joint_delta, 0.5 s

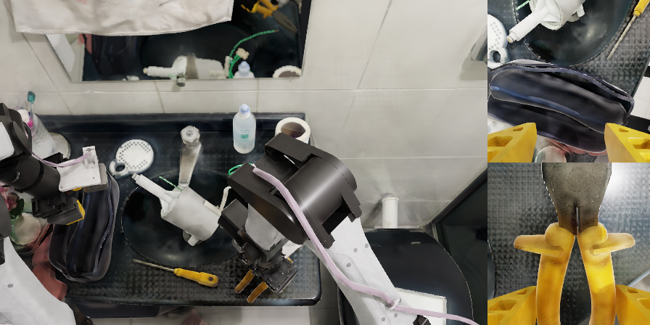R joints 44 139 46 2 5 88, 198 -56 45, 5 -7 -100, -70 -72 2, 52. L joints 23 111 57 -40 17 99, 292 307 212, 7 -27 -96, -97 -25 0, 47. Camera -47 -2 1027, 45 0 -89, -1 -100 0

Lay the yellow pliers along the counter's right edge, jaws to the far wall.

R426502496526497278459 L345453368621425413501
